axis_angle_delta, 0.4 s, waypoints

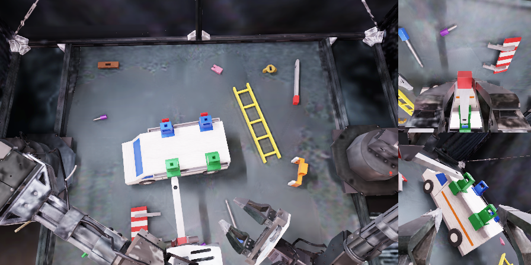R -144 -49 154, 55 83 2, 58 -40 71, 67. L -201 60 144, 27 4 -96, -12 99 1, 20. Camera -188 29 822, 34 -2 -94, -3 -100 1

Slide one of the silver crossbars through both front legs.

right position: 0.0 0.0 0.0; gripper: 6.8
left position: 0.9 0.2 0.1; rotation: -0.67 0.43 -0.60 0.9; gripper: 0.0
